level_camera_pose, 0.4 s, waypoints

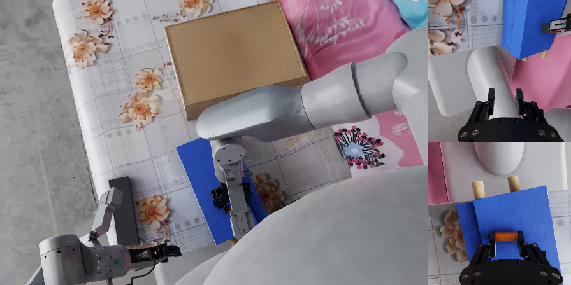R 44 934 105, 9 92 -39, -98 1 -21, 30. L -95 863 -6, 55 83 6, 78 -53 34, 30. Camera 1026, 0 96 26, 100 0 0
R511734276509592461402501479030 L476716248555583506578447534030

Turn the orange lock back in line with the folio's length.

R512734276490591461403500524000 L476716248555583506578447534031
